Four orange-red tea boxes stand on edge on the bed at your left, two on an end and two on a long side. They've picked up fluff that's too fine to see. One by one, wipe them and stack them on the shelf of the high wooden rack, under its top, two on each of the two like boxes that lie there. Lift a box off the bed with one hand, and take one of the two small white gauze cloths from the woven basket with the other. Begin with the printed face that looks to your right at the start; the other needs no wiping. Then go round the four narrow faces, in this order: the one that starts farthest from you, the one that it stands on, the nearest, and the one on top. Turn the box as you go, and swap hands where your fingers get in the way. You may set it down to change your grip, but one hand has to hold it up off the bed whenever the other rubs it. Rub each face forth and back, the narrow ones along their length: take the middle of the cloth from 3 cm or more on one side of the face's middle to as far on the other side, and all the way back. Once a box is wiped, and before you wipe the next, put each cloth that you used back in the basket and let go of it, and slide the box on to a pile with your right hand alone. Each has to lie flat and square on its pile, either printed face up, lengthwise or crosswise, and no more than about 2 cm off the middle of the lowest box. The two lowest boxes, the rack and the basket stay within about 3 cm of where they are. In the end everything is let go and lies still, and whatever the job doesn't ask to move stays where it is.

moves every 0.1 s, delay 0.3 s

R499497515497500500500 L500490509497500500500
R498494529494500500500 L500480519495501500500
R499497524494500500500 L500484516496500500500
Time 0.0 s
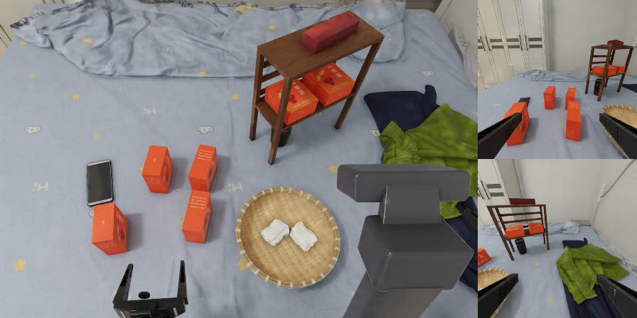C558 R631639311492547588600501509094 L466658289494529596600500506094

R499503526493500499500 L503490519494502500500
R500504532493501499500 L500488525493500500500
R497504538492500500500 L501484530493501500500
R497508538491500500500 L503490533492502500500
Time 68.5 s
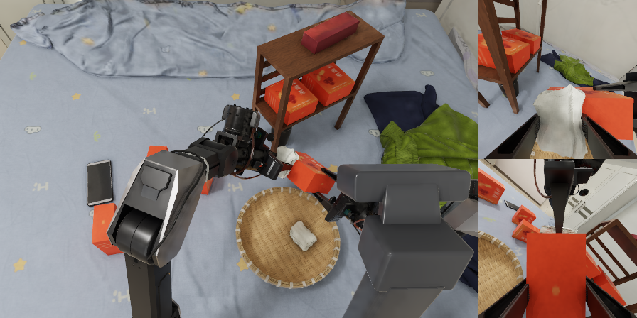C558 R554662340446531578540427556049 L535659350573562529556471422044

R502501501 L488485491
R513500513503501496490 L491492488500501504490
R522500524507501493490 L494502487499501508490
R523499523506502494490 L498505490498500507490
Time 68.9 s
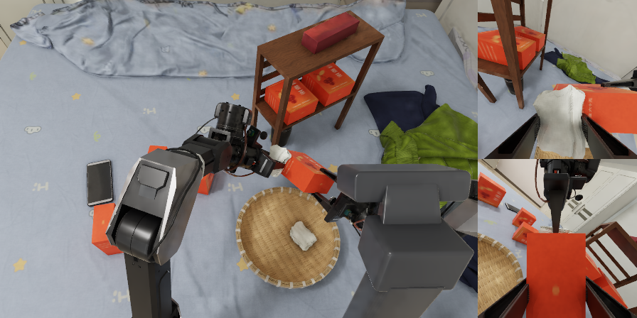C558 R553661340444529578541428556049 L530658350571564529557471423044

R523499523506502494490 L502508490498501508490
R524497525507501493490 L502513490497501510490
R529497530508502493490 L504515489496502511490
R521498521506502495490 L503512493497502507490
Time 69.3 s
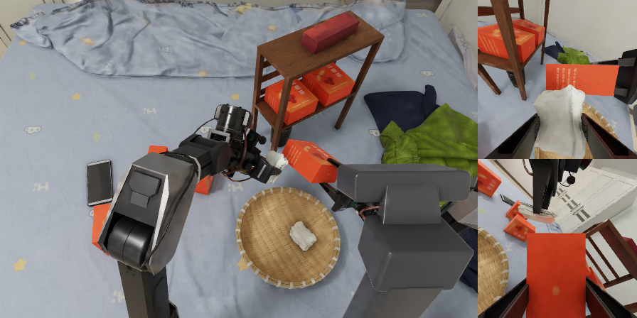C558 R559660347445526580535421550049 L528660346565571527560475424044

R522499520506502494490 L505514492498502507490
R524498523508500492490 L503518491497501511490
R531497529509502492490 L506522487495502512490
R523499521506502495490 L505516492497502508490
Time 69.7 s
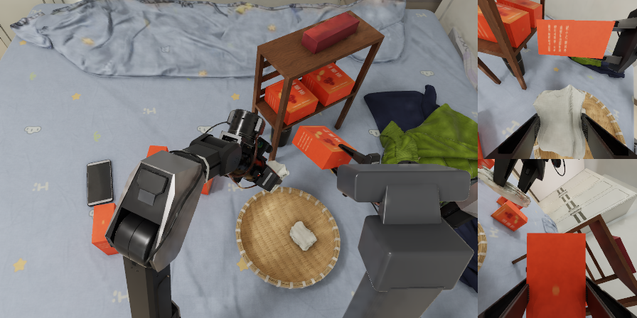C558 R567658356446520582528413540049 L528666343554581523563480425044

R523500520506502494490 L506517492497502507490
R525501522507500492490 L505521491497501510490
R531500528508502492490 L506524488496501512490
R523502520506502494490 L505519491496501508490
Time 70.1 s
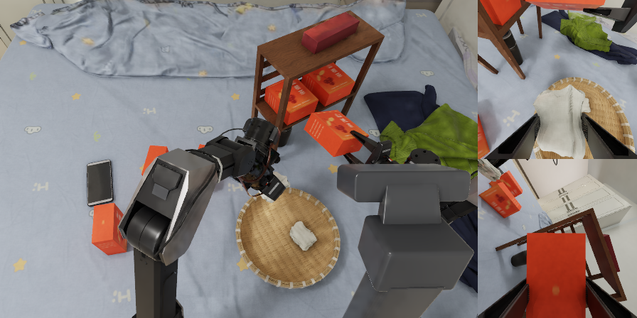C558 R575655364448514584522407530049 L530672339544588518563484424044

R523502519506502494490 L506519491497502508490
R526502522507501492490 L505522491497501511490
R533500527508502492490 L507525487496502511490
R525502519505502495490 L506520490496502508490
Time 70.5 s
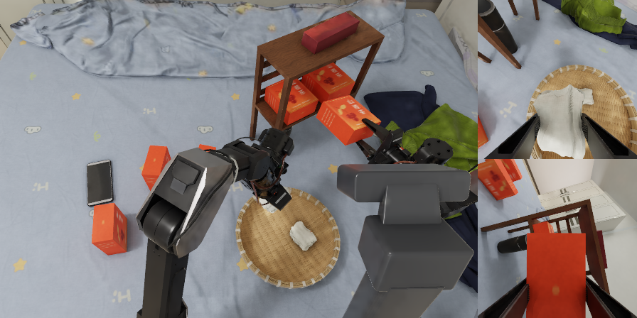C558 R584652373447508585513402517049 L531681335530594514565491425044

R524503518505502494490 L505524489496501510490
R526502520506501493490 L506529487497501514490
R525502519505502495490 L507527486496502512490
R515505510501502497490 L508530484496502511490
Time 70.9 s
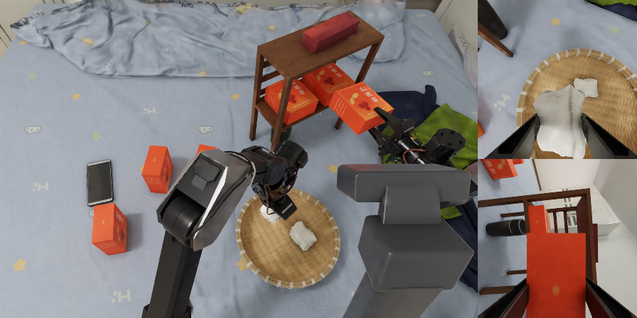C558 R592650380448503586506400506049 L532688331518598509565495424044

R506508503 L506531485498501512490
R503507501 L506523487498502508490
R503507502 L504523493498502504490
R502507502 L500522500
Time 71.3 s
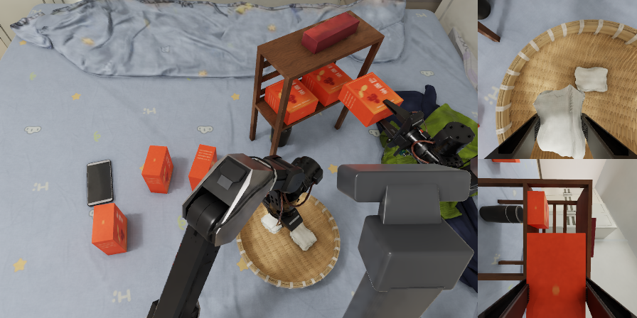C558 R599649386449499586500400499049 L534699326499600506565505424044

R502507501 L499521501
R502506501 L496517500
R501504500 L497514500
R501503500 L498512501
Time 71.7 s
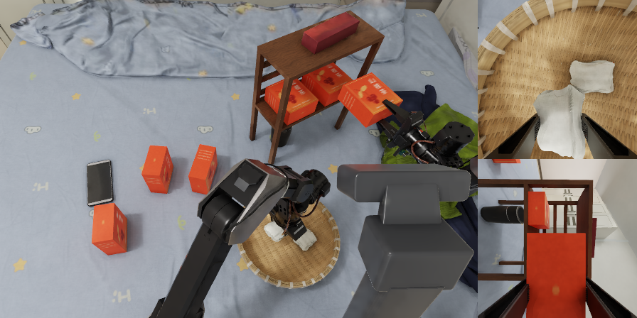C558 R599649386449500586500400500049 L536707324497600505563506423044

L497511501
L497510500
L498509500
L498509500
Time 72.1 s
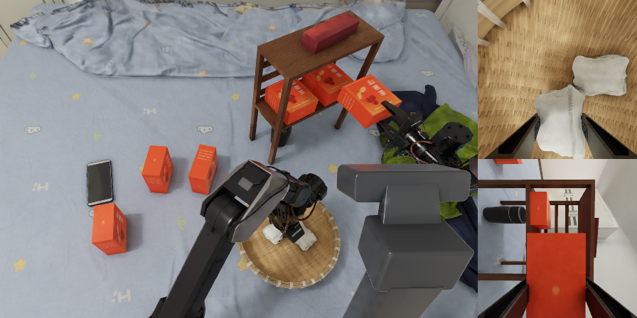C558 R599650386449501586500400501049 L536711324496600505563506423044

L498509501
L497506501
L498503501
L498501501
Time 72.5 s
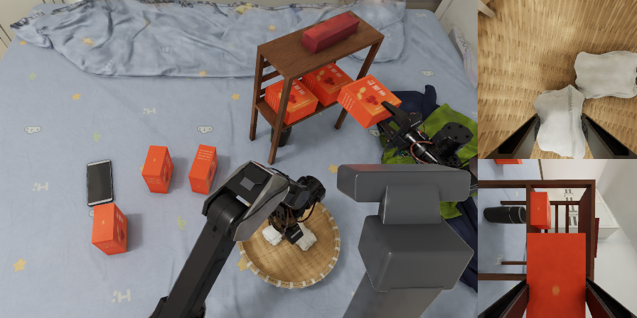C558 R599650386449501586500400501049 L536714324496600505563506423044

hold
hold
hold
hold
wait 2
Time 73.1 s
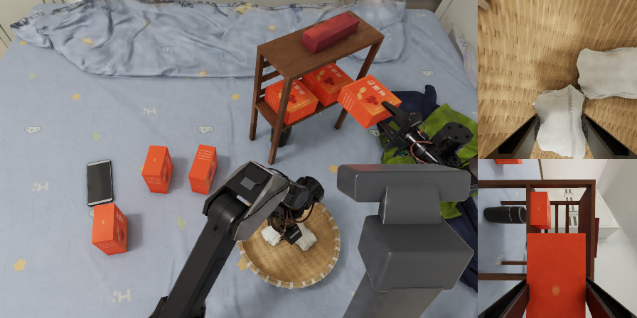C558 R599650386449501586500400501049 L535714325496600504563506423044

hold
L500501500500500499519
L500500500500500500519
L500500499500500500515
hold
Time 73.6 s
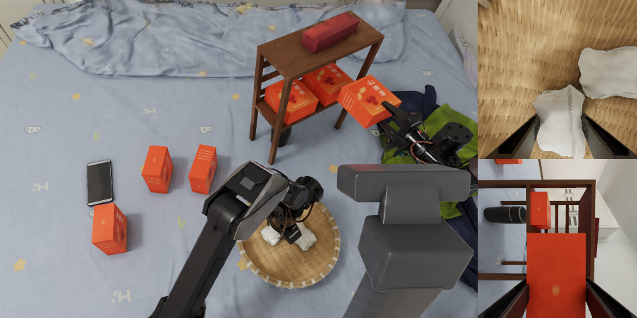C558 R599650386449501586500400501049 L535715325496600505563506423046

hold
hold
hold
R492500513501498500490 L501492500
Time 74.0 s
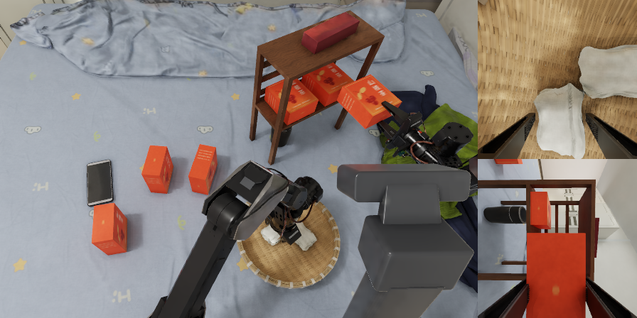C558 R599650386449501586500400501049 L535715325496600504563506423061

R485501526501497500490 L501483499
R487500523 L502484500
R484502523 L504477502
R482501528500498500490 L503471501
R482498527 L504471501
R484500525 L496471509503497497520
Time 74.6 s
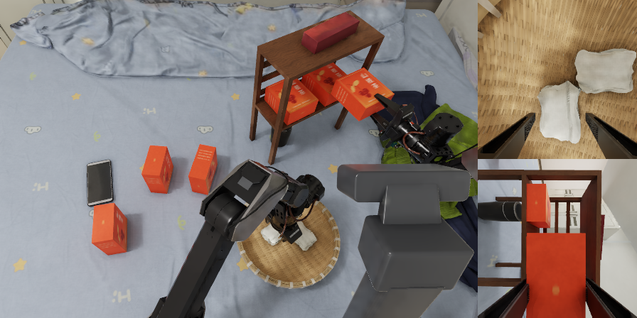C558 R595651393448501585499400501049 L535711324495600503563506423061

R484501526 L486471515503495497520
R484500524 L483471518503493496511
R488500517 L479474522505492496500
R491501512 L477476523506491495500
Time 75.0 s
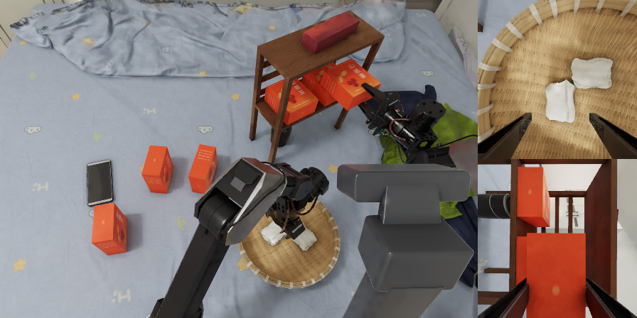C558 R589651403446501584499400501049 L534701325496600504564506423075

R493501511 L474476522506491495500
R494499507 L482483515504494497500
R496501504 L481486516504493497500
R497502502 L477488520505492496500
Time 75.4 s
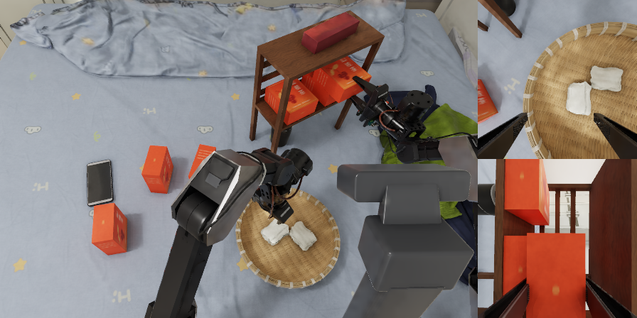C558 R585652410446501584499400501049 L525692332500599510572507431081

R497503502 L470487524506490495500
R497503501 L479488517505492496500
R497502501500500501524 L478490517505492497500
R498500500501500501524 L475492520505491496500
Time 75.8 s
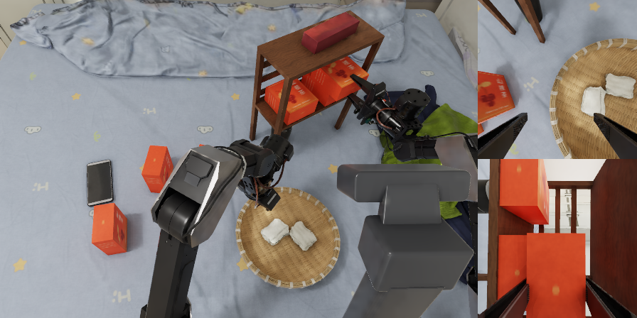C558 R584652412446500584500400500049 L516687340505598517580507441081

R498500500500500500519 L468492524506490495500
R498504500 L478493516505493497500
R500505496 L478494516505492497500
R503505492 L475495520505492496500
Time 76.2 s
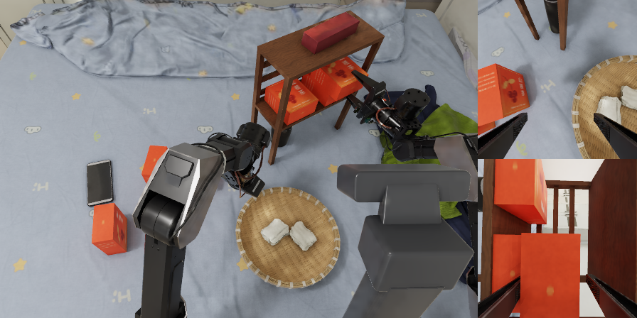C558 R584651412446498584500400498071 L507684348508597525587506451081

R505505489500501500500 L467495524506490496500
R504500492 L477496517505493497500
R505499491 L478498516505493497500
R507500488 L475499520505492496500
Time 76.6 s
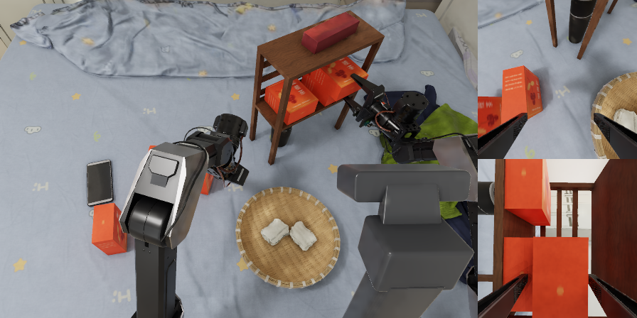C558 R584654409446500584500400499071 L497682355509594533592505461081

R508501486500501500500 L469500523505490497500
R506500492493501512500 L470504525505491497500
R503499497486501523500 L473507526506492496500
R501498499491501515500 L481507517503494497500
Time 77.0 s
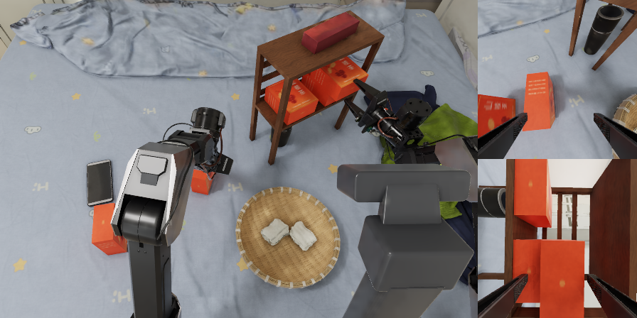C558 R586654405447499585500400499071 L487681362510591541596503471081

R500498499488500522500 L492514511
R501499499480500535500 L501519511
R501500500487500522500 L502516507
R500501499486499523500 L501509502
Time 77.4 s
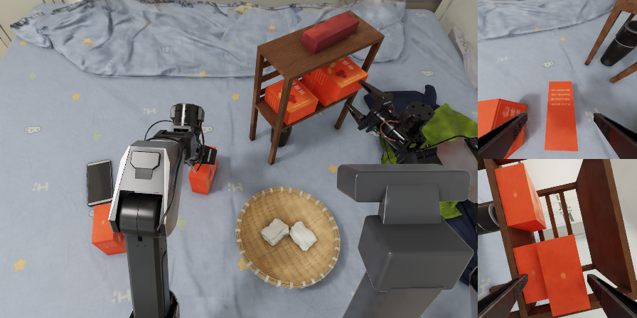C558 R587654405448499585526405515071 L480683369509588546598501478081

R500500499479499536500
R500500499477500539500 L501498502
R499499499477500539500 L501498502
R499499499480500535500
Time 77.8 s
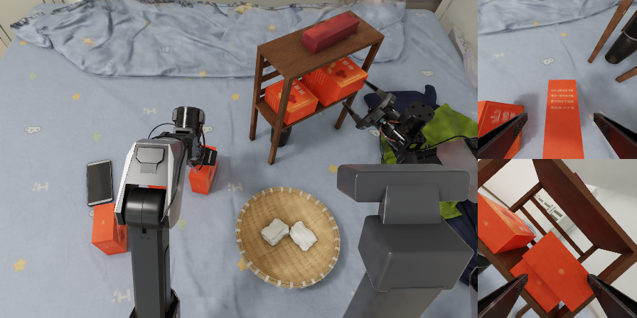C558 R587654405448499585568439541071 L480688371509589545598501479081

R499498499483500529500
R496499505491500515500
R494499510498500503500
R495499508
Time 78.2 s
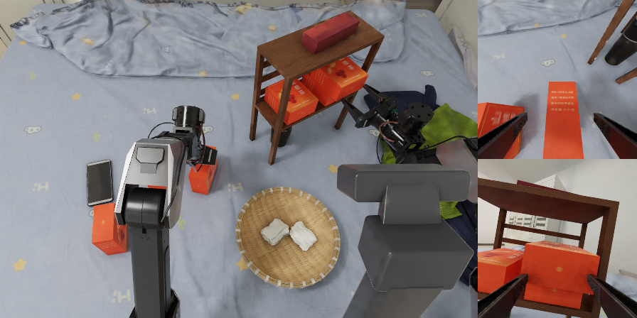C558 R587654405448499585585496552071 L480687371510588546598500479081

R495505507
R495506508
R494507509
R496507506
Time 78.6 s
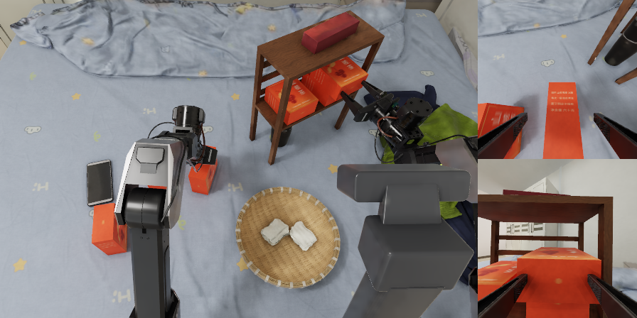C558 R586651408448498585585499552071 L480687371510588546598500479081

R496507505
R496506506
R495506507
R495507507
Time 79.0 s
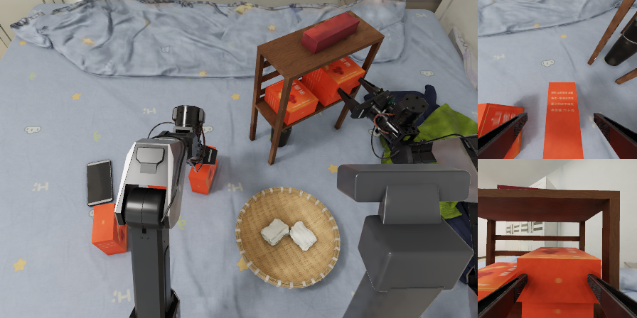C558 R584651410448498585585499552071 L480687371510588546598500479081

R496506504
R498506501
R498506500
R499506500
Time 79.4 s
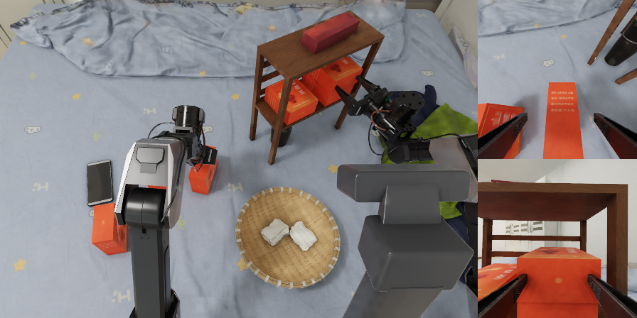C558 R583651413448498585585499552071 L480687371510588546598500479081

R499506500
R499506500
R499505500
R499505500
R499503500
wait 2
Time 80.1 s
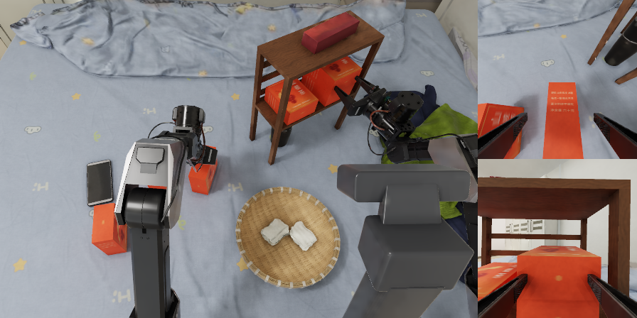C558 R583653413448499585585499552071 L480687371510588546598500479081

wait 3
R504499493
R508499487
R514498477
R519491470
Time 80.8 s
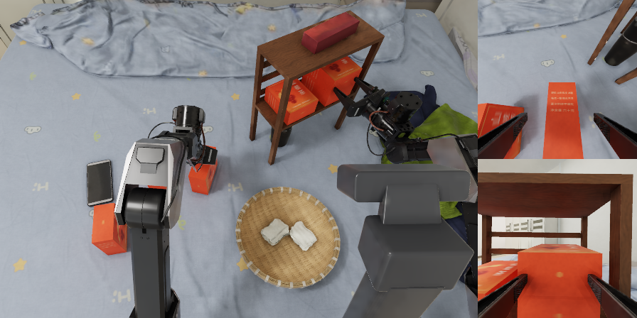C558 R582654412448500585585499552071 L480687371510588546598500479081

R515490480
R505494486498500500495
R497499485494500499495
R489504482487500498500
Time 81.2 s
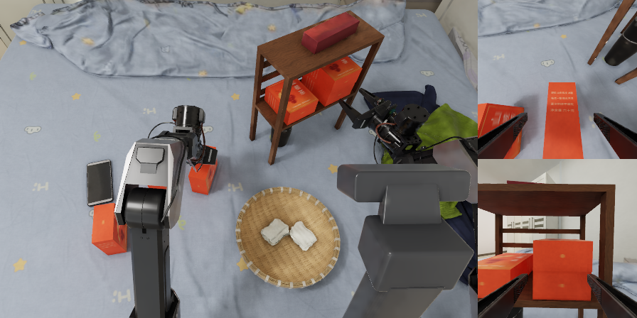C558 R586656404448501585585499552071 L480687371510588546598500479081

R482505483483499498500
R477504483483499497500
R476505484483499496500
R473505483484499496500
